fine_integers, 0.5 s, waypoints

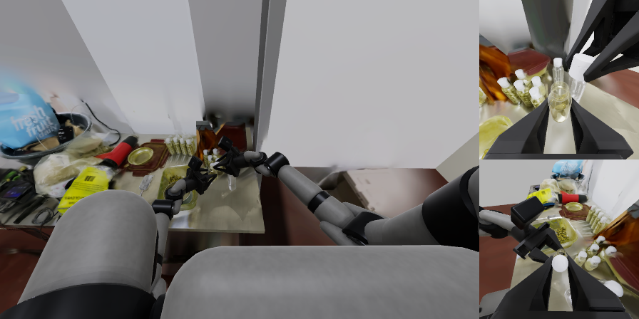R 536 145 182, 20 87 -45, 98 -22 0, 24. L 543 173 119, 67 -68 -29, -71 -70 0, 33. Base. Camera 64 58 706, 69 0 -72, 0 -100 0
53572,14516,18152,-17403,-13864,-10740,2409,54297,17288,11902,20406,-8542,15108,3273,0,0,0

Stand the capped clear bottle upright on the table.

53660,16228,17219,-17426,-13810,-10681,1968,54287,17278,11898,20408,-8545,15103,2201,-17,12,2
